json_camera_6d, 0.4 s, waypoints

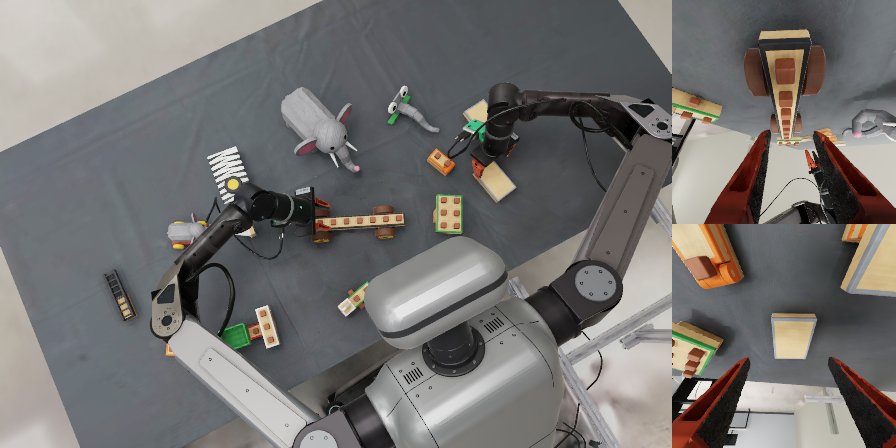R 384 -146 1252, 17 42 89, 79 -60 14, 83. L -21 -17 1207, 61 11 79, -4 -98 17, 44. Camera 1281, 0 -21 -98
{"right": {"position": [0.384, -0.146, 1.252], "rotation": [-0.593, -0.678, 0.434, 0.787, -0.601, 0.136], "gripper": 0.083}, "left": {"position": [-0.021, -0.017, 1.207], "rotation": [-0.792, 0.135, 0.596, -0.041, -0.985, 0.169], "gripper": 0.044}}

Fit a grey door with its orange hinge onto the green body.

{"right": {"position": [0.396, -0.143, 1.264], "rotation": [-0.571, -0.671, 0.473, 0.798, -0.589, 0.127], "gripper": 0.083}, "left": {"position": [-0.021, -0.017, 1.207], "rotation": [-0.792, 0.135, 0.596, -0.041, -0.985, 0.168], "gripper": 0.046}}
